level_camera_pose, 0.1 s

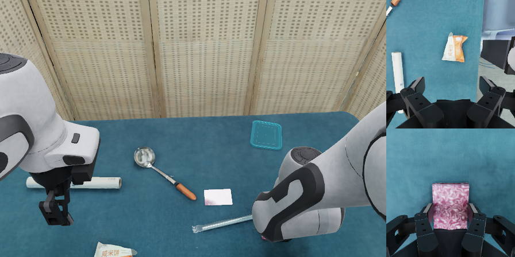R 237 813 399, 0 100 0, 3 0 -100, 53. L -249 530 317, -1 100 0, 4 0 -100, 85. Camera 835, -1 71 70, 100 1 0
R559703350500600500503500400053 L438632329499600500504500400085

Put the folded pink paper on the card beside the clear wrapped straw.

R559703350500600500503500400045
